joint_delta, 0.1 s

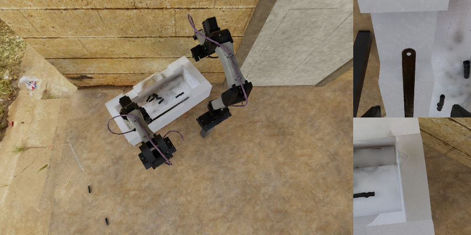R joints -13 74 89 -79 -5 -10, 269 -260 749, 44 -3 -90, -4 -100 1, 87. L joints 1 64 43 -67 19 -92, 165 157 566, 4 -33 -94, 100 4 3, 42. Camera -211 201 1585, 27 -17 -95, -54 -84 0

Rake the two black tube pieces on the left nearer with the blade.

R500500500501500500501 L500498496490503494499
